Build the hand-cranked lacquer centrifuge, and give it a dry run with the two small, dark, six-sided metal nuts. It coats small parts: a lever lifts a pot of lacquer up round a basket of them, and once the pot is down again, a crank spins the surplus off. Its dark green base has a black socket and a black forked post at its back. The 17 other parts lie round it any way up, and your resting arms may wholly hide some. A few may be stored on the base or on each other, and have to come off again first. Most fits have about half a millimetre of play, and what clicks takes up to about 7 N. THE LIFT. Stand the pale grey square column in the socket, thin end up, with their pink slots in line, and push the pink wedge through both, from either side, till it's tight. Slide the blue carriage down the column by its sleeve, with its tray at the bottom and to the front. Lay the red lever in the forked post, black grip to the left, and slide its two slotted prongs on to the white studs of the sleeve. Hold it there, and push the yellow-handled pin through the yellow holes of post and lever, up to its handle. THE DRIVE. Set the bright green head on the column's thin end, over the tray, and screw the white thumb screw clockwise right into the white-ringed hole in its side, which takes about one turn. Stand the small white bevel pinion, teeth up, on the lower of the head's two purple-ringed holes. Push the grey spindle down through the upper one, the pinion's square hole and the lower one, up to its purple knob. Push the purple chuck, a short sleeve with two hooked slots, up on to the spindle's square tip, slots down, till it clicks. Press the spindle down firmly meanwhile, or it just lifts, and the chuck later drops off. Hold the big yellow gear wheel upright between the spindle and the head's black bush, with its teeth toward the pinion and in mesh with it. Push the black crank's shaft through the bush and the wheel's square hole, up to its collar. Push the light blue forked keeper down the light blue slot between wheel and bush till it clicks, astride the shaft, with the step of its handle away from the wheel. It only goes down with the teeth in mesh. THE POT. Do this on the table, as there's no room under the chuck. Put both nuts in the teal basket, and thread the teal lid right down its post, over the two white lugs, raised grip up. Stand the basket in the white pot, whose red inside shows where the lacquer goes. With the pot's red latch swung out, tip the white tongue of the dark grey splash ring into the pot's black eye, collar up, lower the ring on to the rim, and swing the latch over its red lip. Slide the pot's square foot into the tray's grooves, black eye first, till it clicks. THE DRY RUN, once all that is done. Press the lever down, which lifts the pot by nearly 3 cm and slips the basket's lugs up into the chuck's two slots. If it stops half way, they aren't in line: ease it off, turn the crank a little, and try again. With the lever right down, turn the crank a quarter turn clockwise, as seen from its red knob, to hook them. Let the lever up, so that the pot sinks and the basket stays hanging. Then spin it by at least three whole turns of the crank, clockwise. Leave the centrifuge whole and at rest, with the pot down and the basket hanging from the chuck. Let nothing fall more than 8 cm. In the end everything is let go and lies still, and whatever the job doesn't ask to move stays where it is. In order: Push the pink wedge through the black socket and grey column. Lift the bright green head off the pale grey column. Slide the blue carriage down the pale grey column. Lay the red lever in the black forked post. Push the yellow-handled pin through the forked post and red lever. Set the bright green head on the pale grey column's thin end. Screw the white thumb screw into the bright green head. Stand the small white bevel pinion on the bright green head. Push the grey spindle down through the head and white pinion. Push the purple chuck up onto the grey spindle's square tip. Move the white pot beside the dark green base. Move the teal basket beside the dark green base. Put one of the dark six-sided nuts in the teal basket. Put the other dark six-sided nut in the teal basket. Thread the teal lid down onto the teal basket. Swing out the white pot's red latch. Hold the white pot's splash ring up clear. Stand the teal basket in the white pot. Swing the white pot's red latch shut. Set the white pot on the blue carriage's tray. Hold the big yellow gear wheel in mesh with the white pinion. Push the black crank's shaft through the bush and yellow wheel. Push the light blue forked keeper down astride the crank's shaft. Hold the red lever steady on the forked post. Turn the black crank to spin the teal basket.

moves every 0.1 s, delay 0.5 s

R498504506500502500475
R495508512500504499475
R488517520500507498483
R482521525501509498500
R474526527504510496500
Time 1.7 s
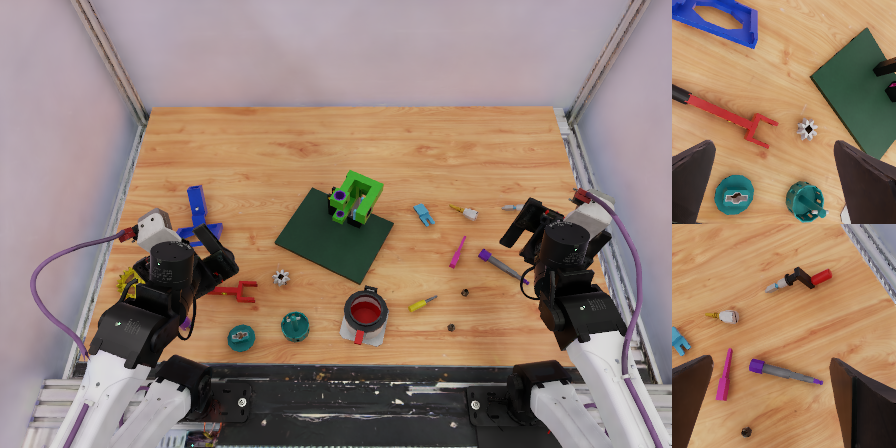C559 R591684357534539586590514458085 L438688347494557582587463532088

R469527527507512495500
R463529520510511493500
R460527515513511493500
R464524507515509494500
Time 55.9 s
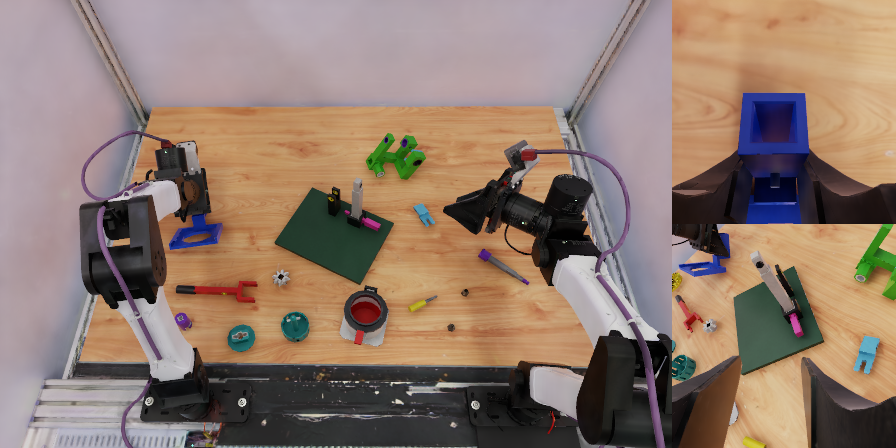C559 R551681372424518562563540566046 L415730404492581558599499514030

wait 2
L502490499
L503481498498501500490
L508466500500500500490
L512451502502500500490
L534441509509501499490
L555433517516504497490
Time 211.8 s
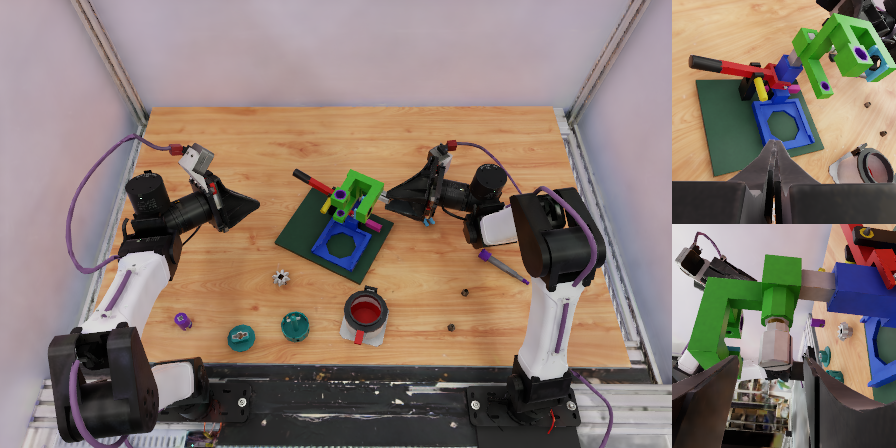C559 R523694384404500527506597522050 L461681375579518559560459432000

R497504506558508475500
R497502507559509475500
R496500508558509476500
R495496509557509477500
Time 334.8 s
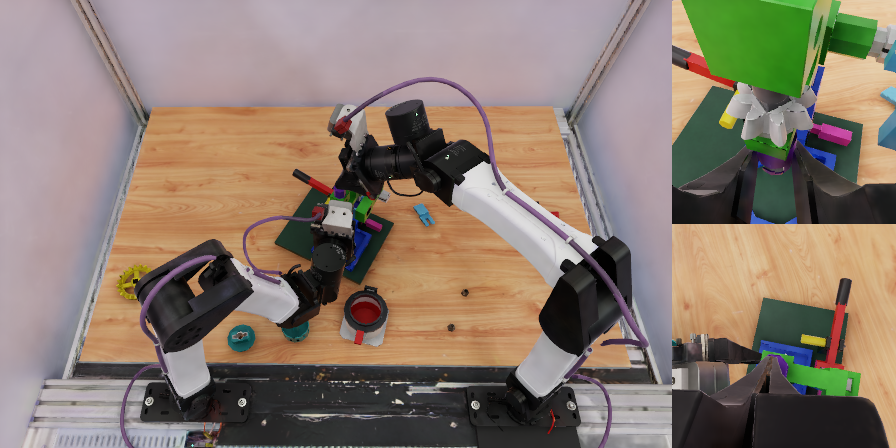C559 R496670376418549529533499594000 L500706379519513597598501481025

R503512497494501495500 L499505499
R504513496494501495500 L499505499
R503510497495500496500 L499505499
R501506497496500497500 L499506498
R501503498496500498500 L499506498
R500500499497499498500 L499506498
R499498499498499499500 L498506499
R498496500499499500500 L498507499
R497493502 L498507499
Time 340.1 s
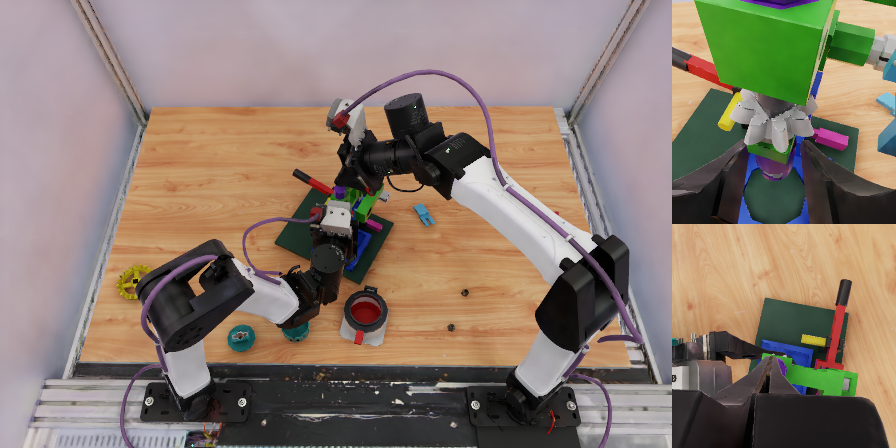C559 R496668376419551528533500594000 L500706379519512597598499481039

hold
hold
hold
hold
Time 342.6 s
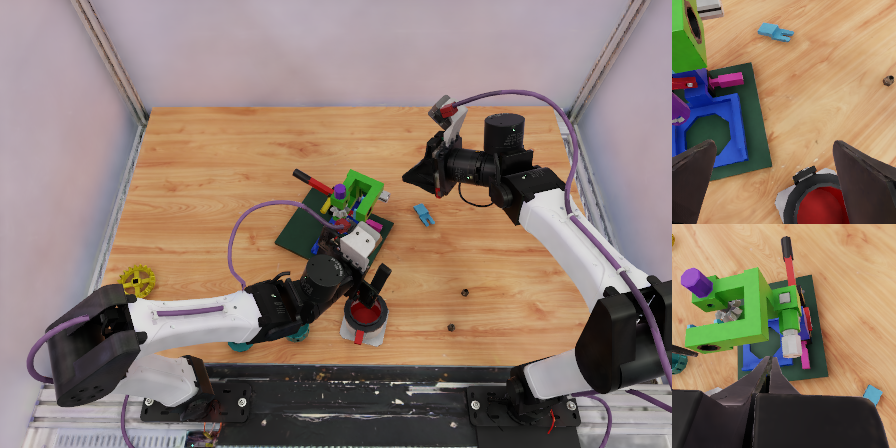C559 R533673381420533550559526577000 L513696346566538565569504427087

R515511488499503508500 L498523491497504503500
R512511491498503506500 L501515494498503501500
R506509494498501504500 L503509496
R503510496497500503500 L503507497
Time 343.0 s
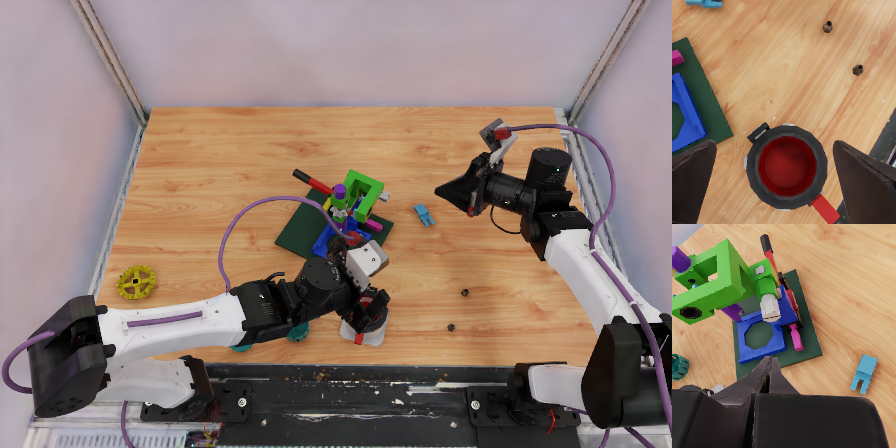C559 R546677376423523560564535569000 L514698335574548547553501415087

R500511497497499502500 L502507497
R500512497496500502500 L502508497
R500513498495500501500 L501508497
R501513498495500501500 L501505498
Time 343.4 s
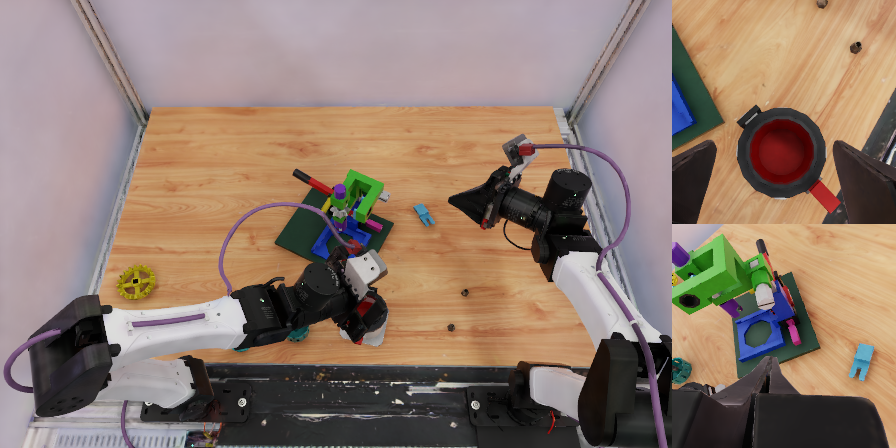C559 R551678373424517563564537567000 L513702334574550545551500414087

R501512498496500501500 L501501499
R501511499496500501500
R500508500
R500503501
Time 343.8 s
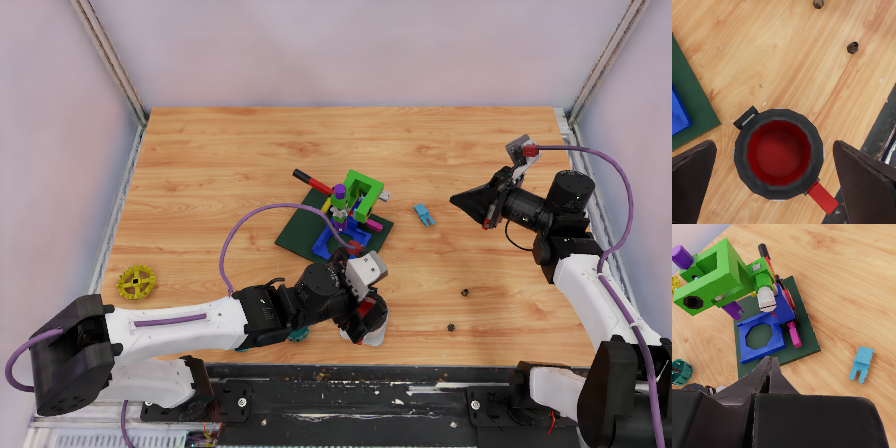C559 R551677373424516563564537568000 L513704333574551543550500414087

hold
hold
hold
L500505501
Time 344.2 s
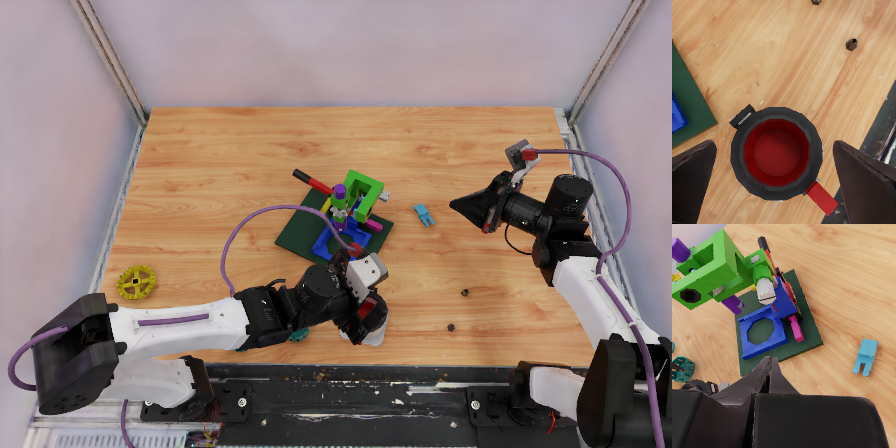C559 R551680372424518562563540566000 L513704333575551543550499413087

L499510501500499501500
L499515501
L499518499499500501500
L500512500
L501509501
L501506501
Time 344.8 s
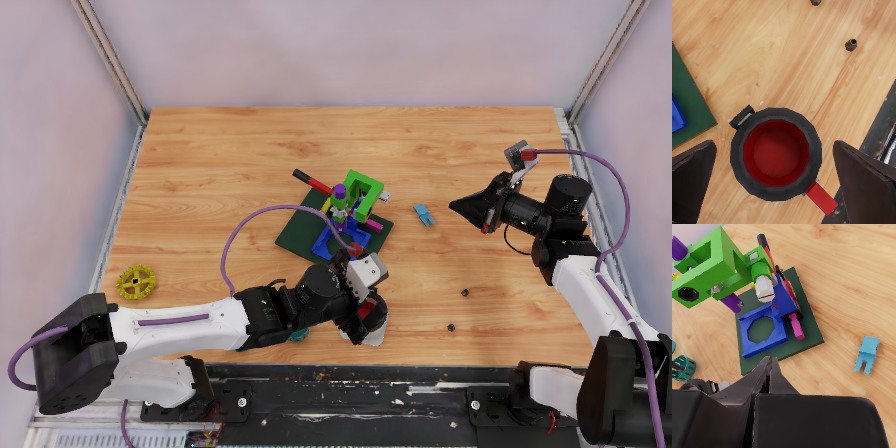C559 R551681372424518562563540566000 L513705333575551543550499413087

L500508501
L500510501
L500510501
L500509501
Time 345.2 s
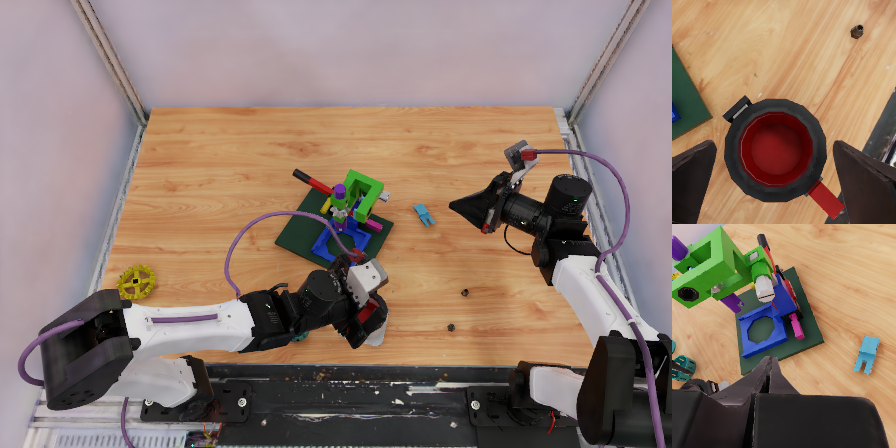C559 R551681372424518562563540566000 L513710333574552542550499413087

L500507501
L500503501
hold
hold
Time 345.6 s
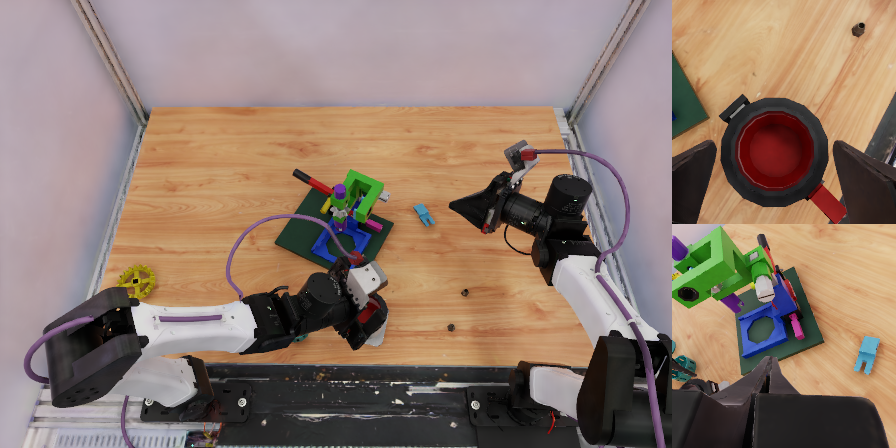C559 R551681372424518562563540566000 L513712333574552542550499413087

hold
L499502500
L499502500
hold
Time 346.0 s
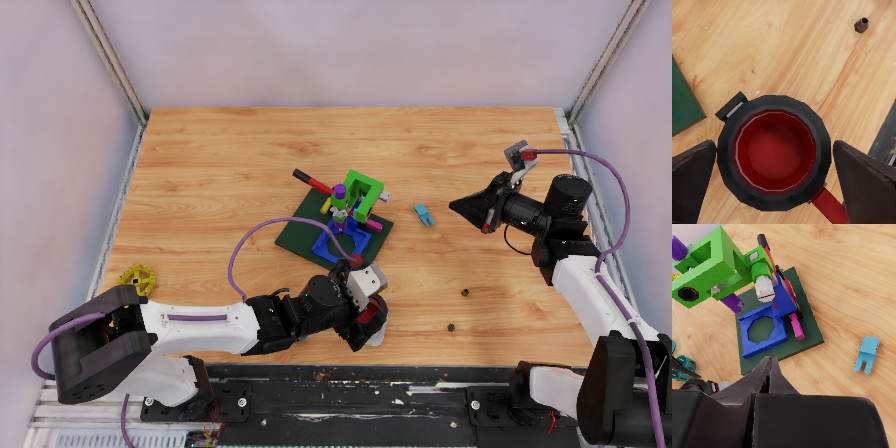C559 R551681372424518562563540566000 L513714333575551542550499413087

L499501501500500500465
L500500501500500500465
L500500500500500500475
L500501499500500500487
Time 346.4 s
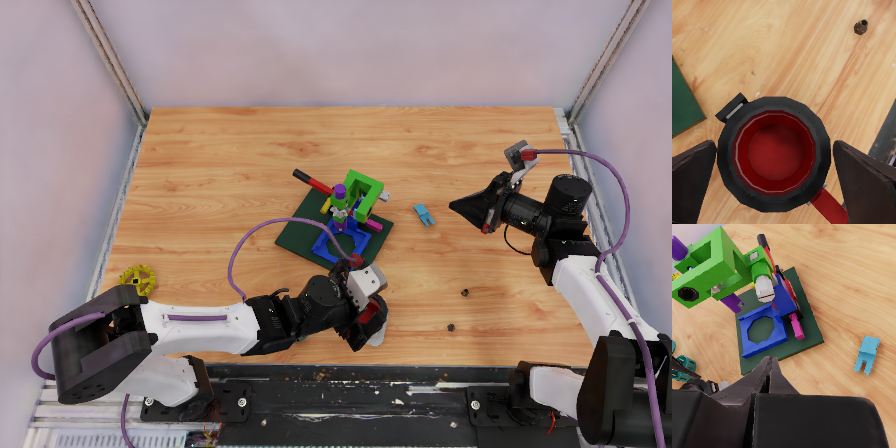C559 R551681372424518562563540566000 L513714333575551542550499413087

L500500500500500500487
L500500500500500500487
hold
L500501500
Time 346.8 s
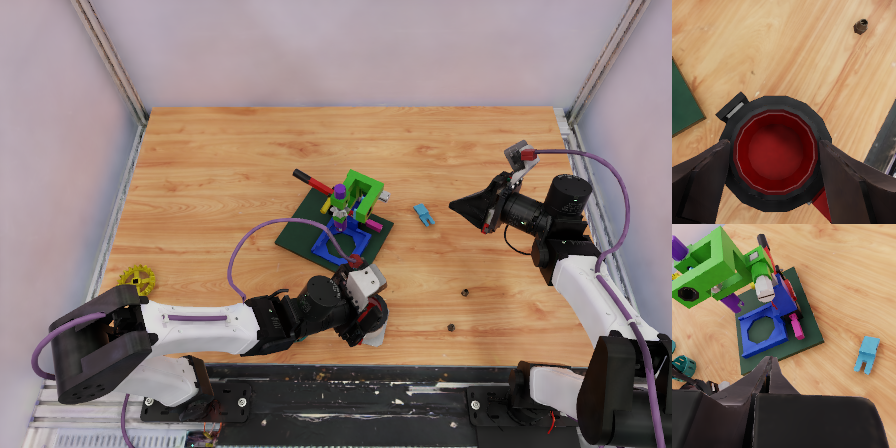C559 R551681372424518562563540566000 L513714333575551542550499413066

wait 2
L499492499499500502490
L499483498
L495469502
L491456506499499501490
L476450522500494499490
L462451536501489498490
L443462544501485500490
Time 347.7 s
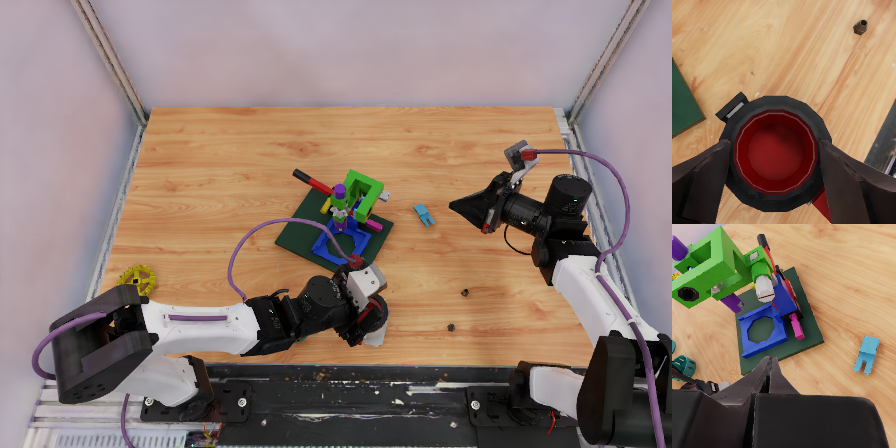C559 R551681372424518562563540566000 L513714333575552542549499413066

L435471542500484501490
L431480534500485501490
L430484528501485500490
L432493520501485499490
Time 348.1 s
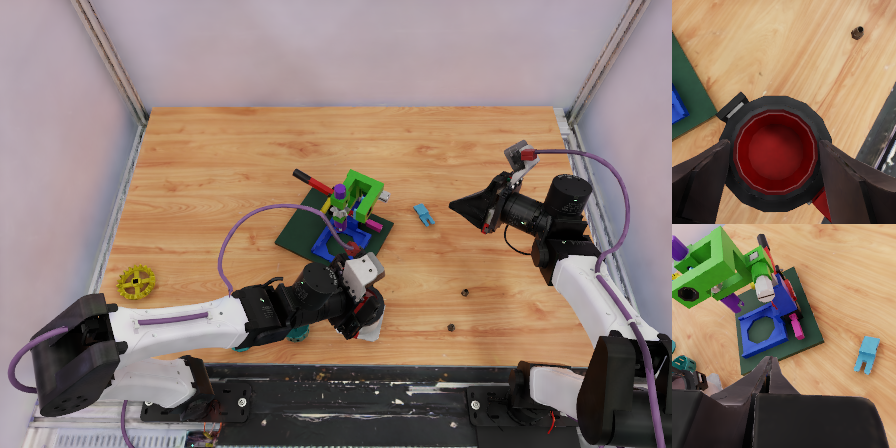C559 R551681372424518562563540566000 L505702340571552547556498417066

L434504513501486500490
L442516507500488500490
L450519504500489500490
L469521502501493500490
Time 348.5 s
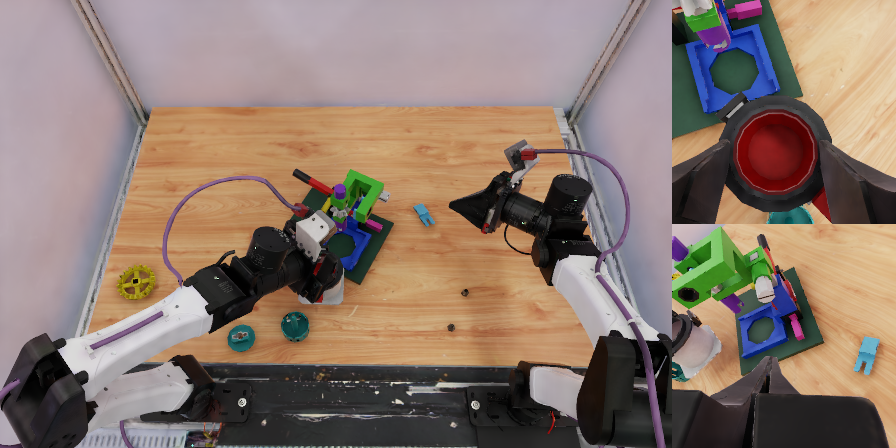C559 R551680372424518562563540566000 L486697352560552560571498430066

L484520502503497499490
L497515503504501499490
L502508505505502498490
L503495508507501498490
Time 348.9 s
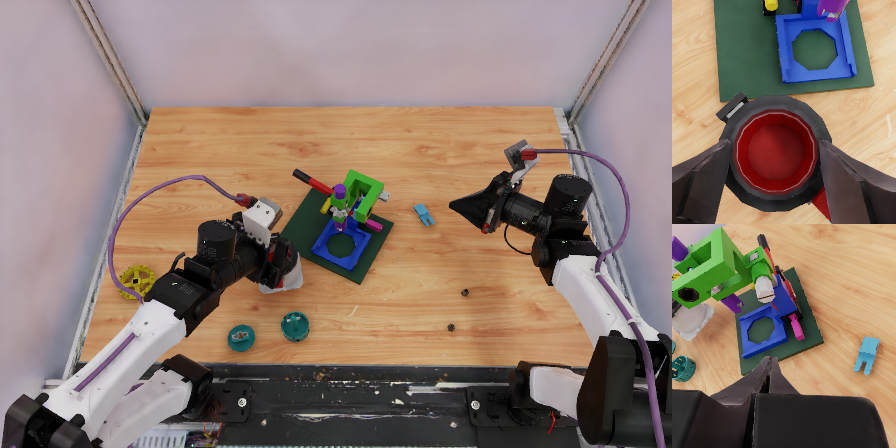C559 R551680373424518562563540566000 L463702357546553571585497447066

L503489509507501498490
L502488508507500498490
L502489507506500498490
L501489506505500499490
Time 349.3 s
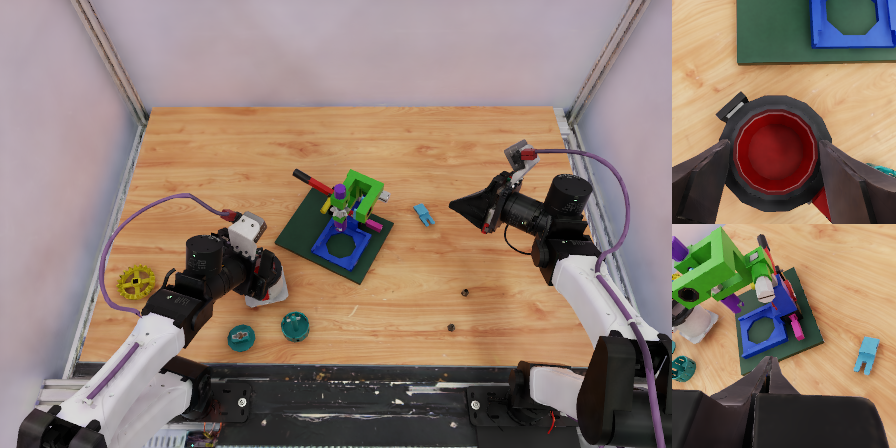C559 R551680373424518562563540566000 L460711355545556570585497448066

L501491506504500499490
L501491505504500499490
L501492505503500499490
L501493504
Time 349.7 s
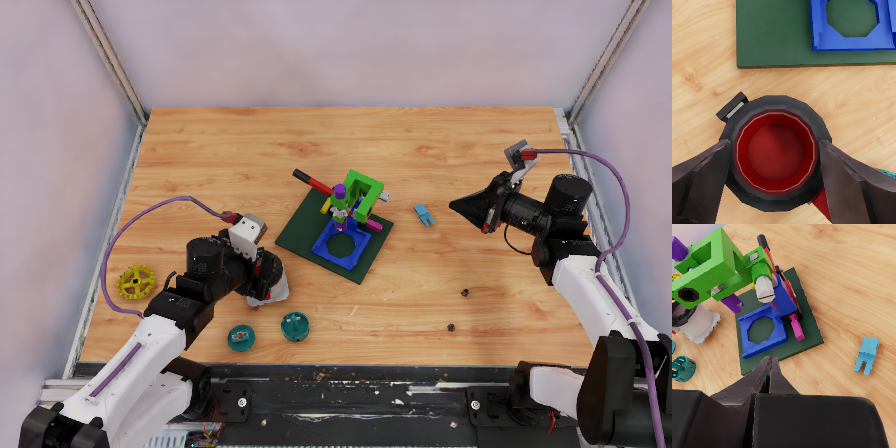C559 R551680373424518562563540566000 L460711356545554571585497448066

L500496502
L500496502
L500496501
L500497501
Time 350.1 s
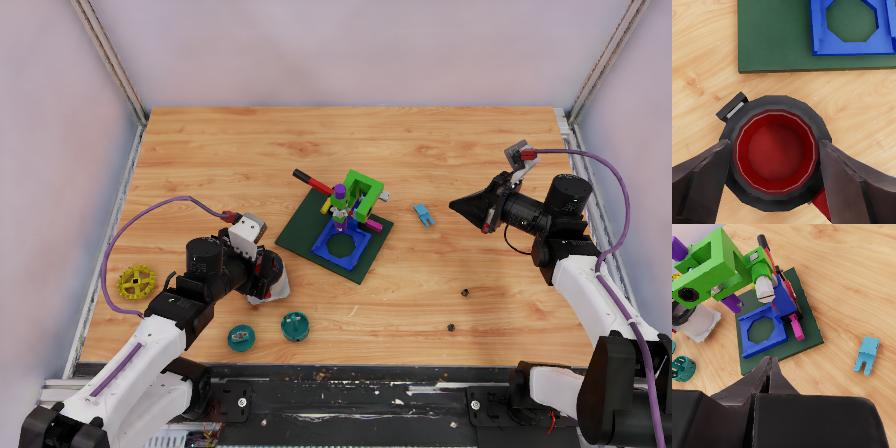C559 R551680373424518562563540566000 L460710357546552572585498448066

L501497501
L501497501
L500498501
hold
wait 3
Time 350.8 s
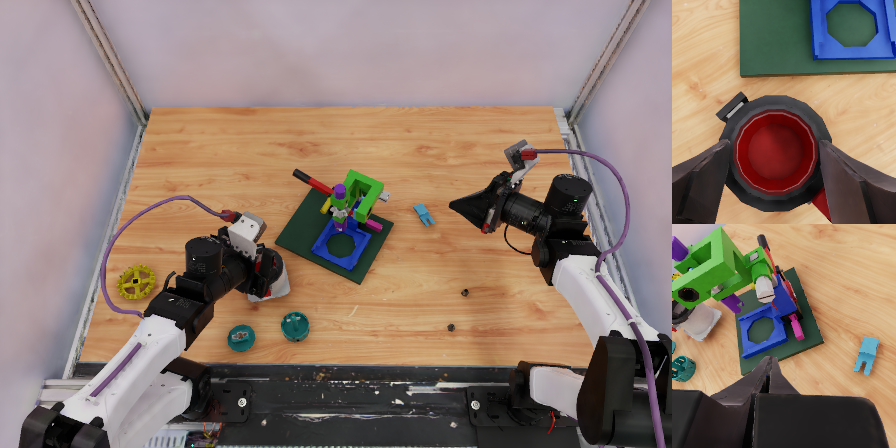C559 R551680373424518562563540566000 L460709357546551573585498448066

L500504499
L500508500
L500511500
L500513500
L499515498
L499518497
L498518496
L498516497
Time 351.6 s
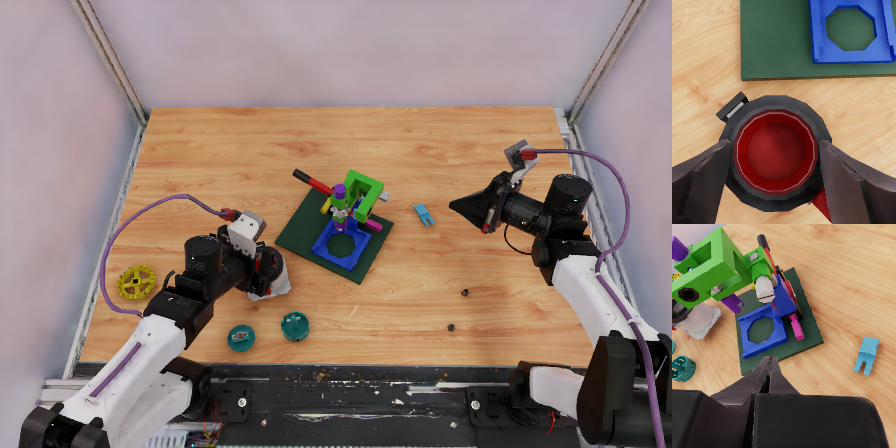C559 R551680373424518562563540566000 L461708358546550574585498448066

L498513497
L499511497
L499510496
L499511496
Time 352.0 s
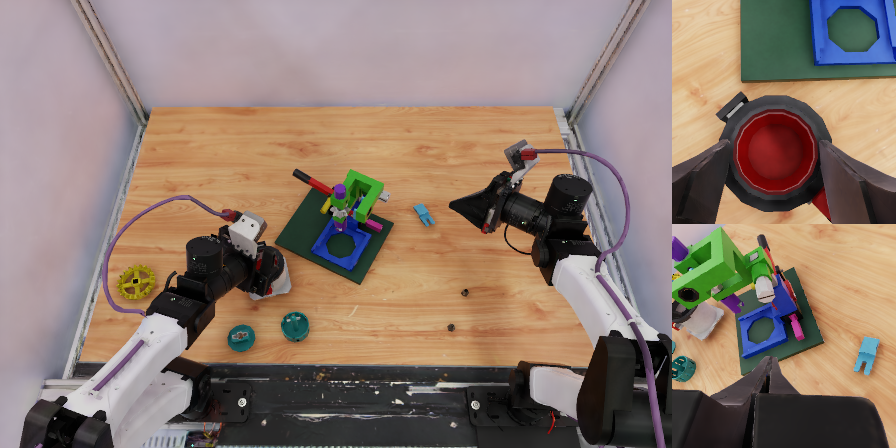C559 R551680373424518562563540566000 L461710358546550573585498448066

L499510496
L499505498
hold
L500502499
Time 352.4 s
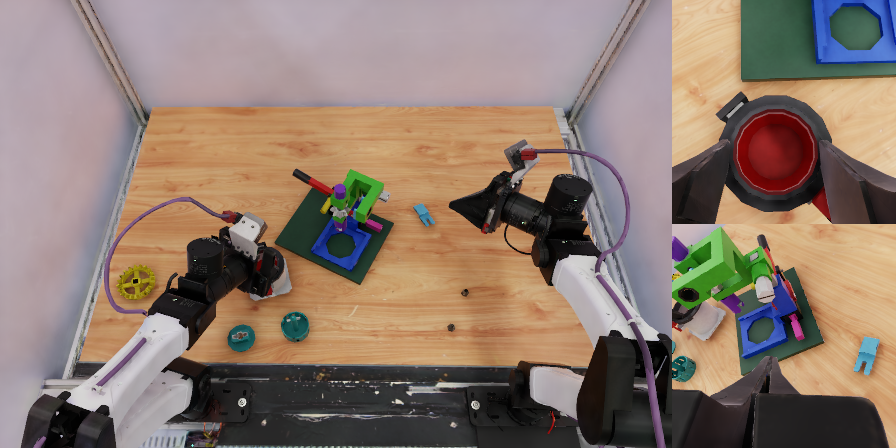C559 R551680373424518562563540566000 L460712358546550573585498448066

L500502499
L499502499
hold
hold
